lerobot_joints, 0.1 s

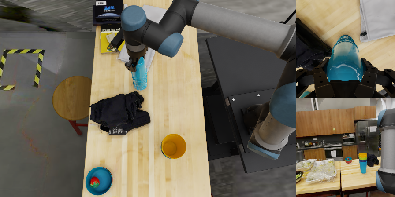R joints -220 -70 82 -101 -90 2, 562 -301 244, -1 1 -100, -68 -74 0, 57. Camera 591 101 1026, -5 -29 -96, -98 18 0
{"j1.pos": -220.4, "j2.pos": -70.5, "j3.pos": 82.2, "j4.pos": -101.3, "j5.pos": -89.9, "j6.pos": 2.3, "grip.pos": 67}

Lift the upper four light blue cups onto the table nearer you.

{"j1.pos": -220.3, "j2.pos": -71.4, "j3.pos": 80.1, "j4.pos": -98.9, "j5.pos": -89.9, "j6.pos": 2.3, "grip.pos": 20}
